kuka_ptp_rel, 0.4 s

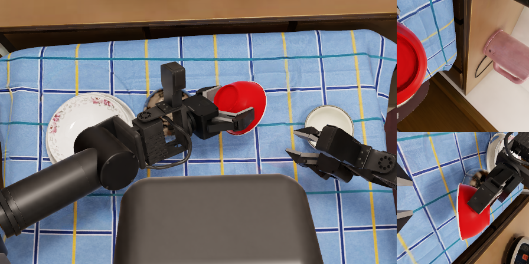R joints -15 -81 67 -125 -35 10 4, 287 -188 131, 38 61 -69, 90 -42 12, 31. L joints -23 32 -70 -91 70 2 -4, 383 -80 119, 43 -86 -29, -60 -51 62, 105. Camera 102 12 1084, 22 0 -98, -1 -100 0

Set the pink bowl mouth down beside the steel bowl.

R: PTP_REL {A1 -3.85, A2 1.58, A3 -1.19, A4 -7.66, A5 -0.41, A6 24.26, A7 -3.05}
R: GRIP(31.8)
L: PTP_REL {A1 -4.79, A2 -0.29, A3 -3.21, A4 -2.82, A5 -6.74, A6 9.81, A7 10.63}
L: GRIP(85.9)
